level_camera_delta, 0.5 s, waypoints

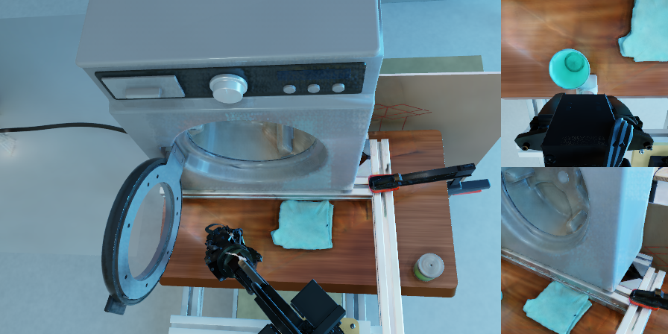R -146 859 163, -1 100 2, 100 2 -8, 46. Camera 938, -13 92 38, 99 14 0

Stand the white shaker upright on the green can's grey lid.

R503525496497500498499
